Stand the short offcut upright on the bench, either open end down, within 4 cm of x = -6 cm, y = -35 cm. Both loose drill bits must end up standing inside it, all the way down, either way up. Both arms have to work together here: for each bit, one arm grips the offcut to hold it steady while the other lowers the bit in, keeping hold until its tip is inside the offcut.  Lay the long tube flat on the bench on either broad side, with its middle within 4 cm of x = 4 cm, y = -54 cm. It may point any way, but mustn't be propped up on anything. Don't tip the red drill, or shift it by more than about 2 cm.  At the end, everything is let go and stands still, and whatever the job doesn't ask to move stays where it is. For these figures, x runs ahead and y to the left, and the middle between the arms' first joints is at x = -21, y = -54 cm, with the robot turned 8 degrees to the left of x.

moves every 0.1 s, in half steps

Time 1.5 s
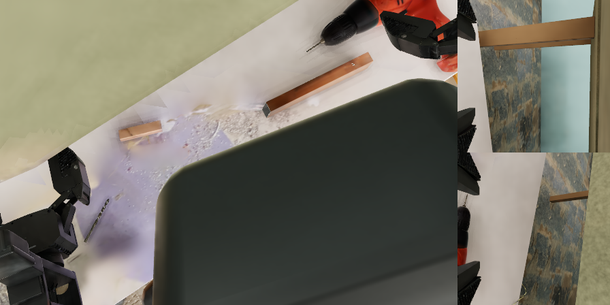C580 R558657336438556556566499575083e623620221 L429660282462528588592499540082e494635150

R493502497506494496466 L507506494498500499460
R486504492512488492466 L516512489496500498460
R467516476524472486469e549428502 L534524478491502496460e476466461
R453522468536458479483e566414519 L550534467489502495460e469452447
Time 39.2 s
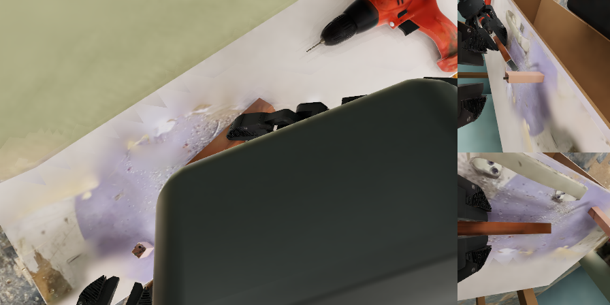C580 R503698289417555502453428550019e631629262 L466675235521555581403501525023e410572170

R495498502
R496496505
R497496503
R497496503
R497496503
R498498504
hold
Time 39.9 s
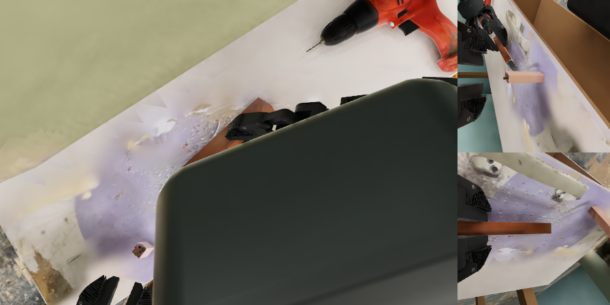C580 R502698290417555502453427550019e631629262 L466675235521555581403501525023e410572170

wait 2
R499498502499500502514
R499498502500500500514
R498498504500500500513
R498494504500500500506
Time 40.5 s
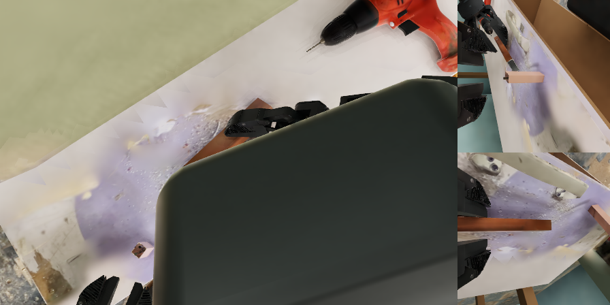C580 R502698290416555502453427550030e631629263 L466675235521555581403501525023e410572170

R500492500
R504494495
R512492492497500497500
R517488492495502496500
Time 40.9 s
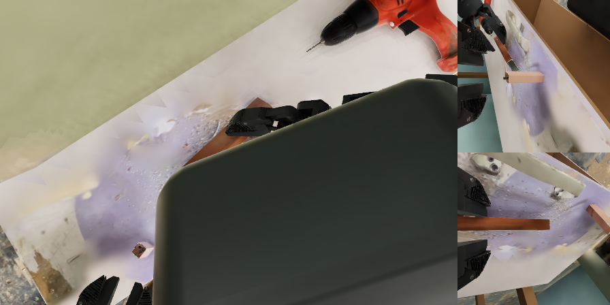C580 R503696290417555501453428551031e632628263 L466675235521555581403501525023e410572170

R523468502488502488500
R531456509480500480500
R530440522480500480500
R530440527480502480500
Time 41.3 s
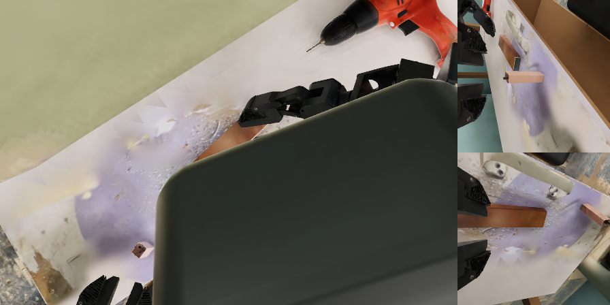C580 R509688292425566493444443560031e635623266 L466675235521555581403501525023e410572170

R521454521487502485500
R513470515492500490500
R506486505495500496500
R499494506
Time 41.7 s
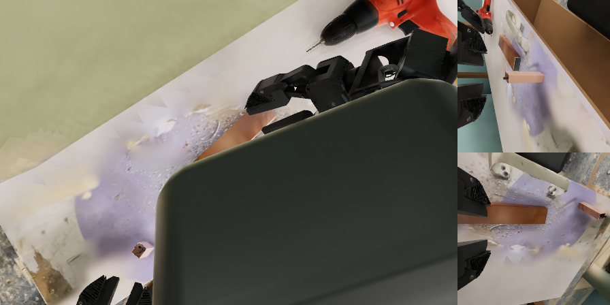C580 R512683294429570490441450563031e636622268 L466675235521555581403501525023e410572170

hold
hold
hold
hold
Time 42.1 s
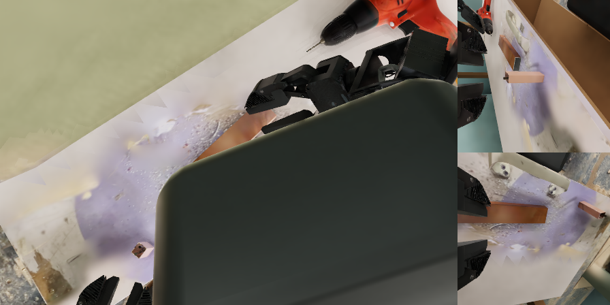C580 R512682294429570490441450563031e636622268 L466675235521555581403501525023e410572170

hold
hold
hold
hold
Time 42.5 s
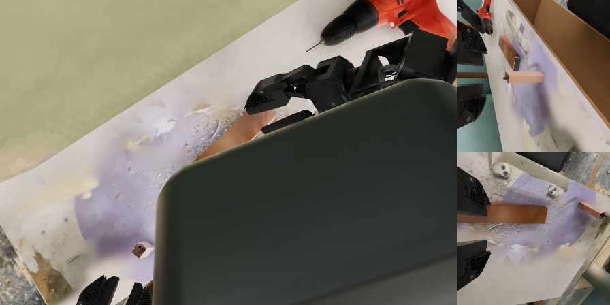C580 R512683294429570490441450563031e636622268 L466675235521555581403501525023e410572170

hold
hold
hold
hold
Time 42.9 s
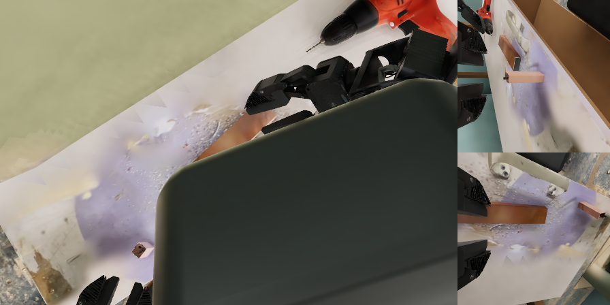C580 R512683294429570490441450564031e636622268 L466675235521555581403501525023e410572170

done
